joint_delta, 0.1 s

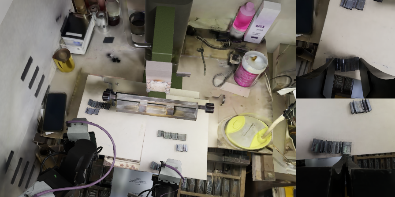R joints 76 74 20 -30 59 79, 159 -109 16, 84 -14 -52, -13 -99 6, 0. L joints -31 57 10 6 -31 -25, 242 174 25, 82 12 -56, 15 -99 0, 43. Camera 9 -44 901, 43 2 -90, 9 -100 2

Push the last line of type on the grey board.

R521488517469508540500 L497497497489511508501
